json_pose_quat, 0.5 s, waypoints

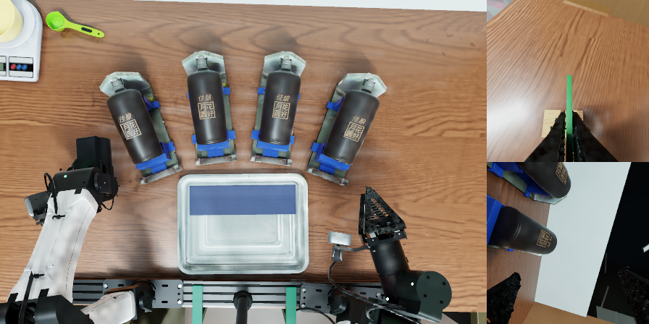R 267 -241 219, 94 26 -23, 16 25 95, 89. L 235 420 102, -20 76 -62, 94 33 10, 4. Camera 301 6 851, 4 0 -100, 3 -100 0
{"right": {"position": [0.267, -0.241, 0.219], "rotation": [0.426, 0.410, 0.668, 0.453], "gripper": 0.089}, "left": {"position": [0.235, 0.420, 0.102], "rotation": [0.327, -0.505, -0.746, -0.285], "gripper": 0.004}}

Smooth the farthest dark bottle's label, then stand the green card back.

{"right": {"rotation": [0.426, 0.411, 0.668, 0.452]}, "left": {"position": [0.235, 0.419, 0.090], "rotation": [0.343, -0.514, -0.739, -0.268], "gripper": 0.000}}
